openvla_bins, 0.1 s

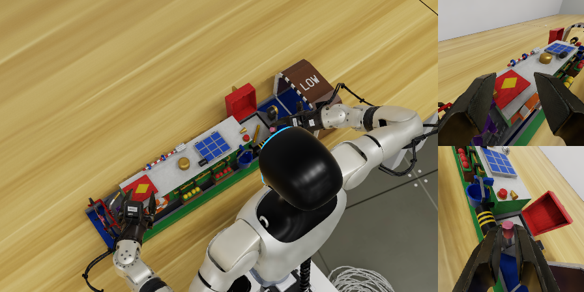R 137 -42 1644, -85 18 49, -18 -98 5, 13. L -178 111 1528, 12 -77 63, 99 11 -5, 45. Camera 1554, 0 -47 -88

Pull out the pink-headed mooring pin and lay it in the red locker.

123 126 131 135 128 117 0 128 128 128 128 128 128 144
